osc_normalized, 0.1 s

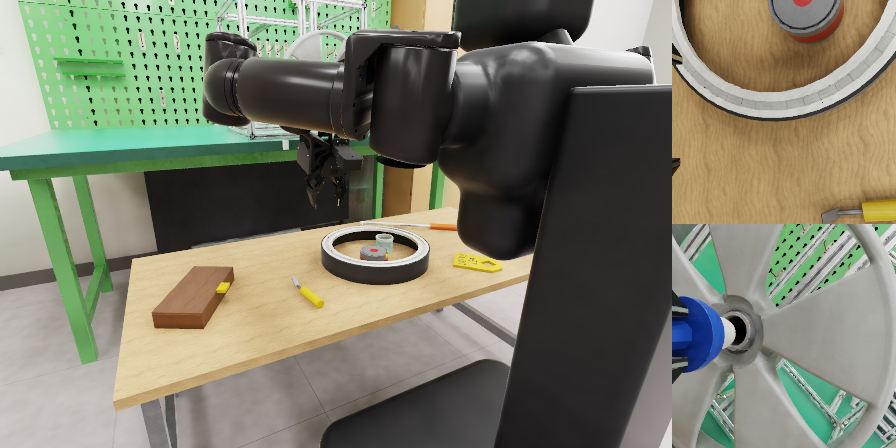R 618 5 173, 97 17 -18, -1 -72 -70, 26. L 476 119 -132, 18 2 -98, 3 100 2, 58. Camera -348 493 120, 85 -42 -33, -44 -90 0

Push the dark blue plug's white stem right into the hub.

[0.002, -0.002, -0.001, 0.000, 0.000, 0.000, 0.81, -0.042, 0.005, -0.086, -0.008, 0.065, 0.006, -0.03]
